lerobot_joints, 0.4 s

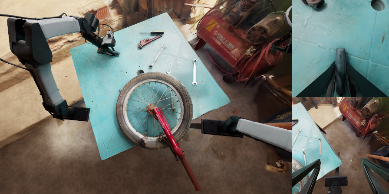R joints -13 77 99 -85 -5 -11, 273 -479 314, 47 -1 -88, -2 -100 1, 98. L joints -12 131 96 -49 35 75, 419 244 15, -4 -57 -82, -100 -1 6, 25. Camera -11 -45 632, 23 7 -97, 10 -99 -5
{"right_j1.pos": -13.4, "right_j2.pos": 77.1, "right_j3.pos": 99.3, "right_j4.pos": -84.6, "right_j5.pos": -5.3, "right_j6.pos": -11.0, "right_grip.pos": 100, "left_j1.pos": -11.9, "left_j2.pos": 131.4, "left_j3.pos": 95.7, "left_j4.pos": -49.2, "left_j5.pos": 34.7, "left_j6.pos": 74.6, "left_grip.pos": 25}

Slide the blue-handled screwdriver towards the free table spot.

{"right_j1.pos": -13.4, "right_j2.pos": 77.1, "right_j3.pos": 99.3, "right_j4.pos": -84.6, "right_j5.pos": -5.3, "right_j6.pos": -11.0, "right_grip.pos": 100, "left_j1.pos": -12.1, "left_j2.pos": 131.3, "left_j3.pos": 96.3, "left_j4.pos": -47.9, "left_j5.pos": 34.7, "left_j6.pos": 75.3, "left_grip.pos": 0}
